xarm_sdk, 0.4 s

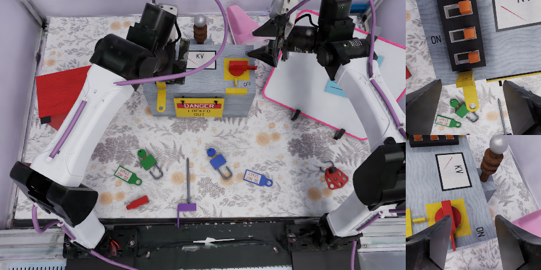R 462 -114 265, 32 91 -28, 94 -27 18, 53. L 398 110 250, 56 -12 -82, -21 -98 0, 70. Camera 22 27 893, 31 -1 -95, -3 -100 0
right.set_servo_cartesian([461.6, -113.6, 264.9, 147.2, -70.7, 105.1])
right.set_gripper_position(512)
left.set_servo_cartesian([397.8, 110.3, 249.9, 179.7, -34.9, -11.7])
left.set_gripper_position(677)

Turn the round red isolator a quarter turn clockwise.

right.set_servo_cartesian([436.1, -110.7, 241.2, 178.6, -69.8, 77.1])
right.set_gripper_position(504)
left.set_servo_cartesian([397.7, 110.5, 249.9, 179.7, -34.9, -11.7])
left.set_gripper_position(670)
